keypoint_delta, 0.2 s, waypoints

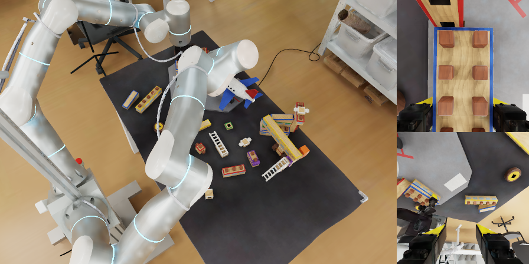R -53 1030 896, -59 71 39, -56 0 -83, 45. L -82 1229 1096, 1 100 0, 7 0 -100, 63. Camera 1260, 0 87 50, 100 0 0

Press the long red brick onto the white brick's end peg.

R500501499503498505497499498 L499502499503499485501499516
